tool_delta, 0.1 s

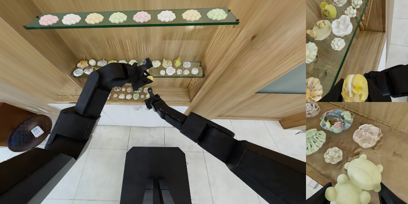R -26 626 373, -37 64 67, 87 0 49, 58. L -17 356 326, 68 59 43, 31 29 -90, 28. Base. Camera 716, 0 87 49, 100 0 0

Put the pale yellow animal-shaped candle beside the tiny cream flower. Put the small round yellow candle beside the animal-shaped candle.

R498499502500500500494 L501500500500501500494 B500500500
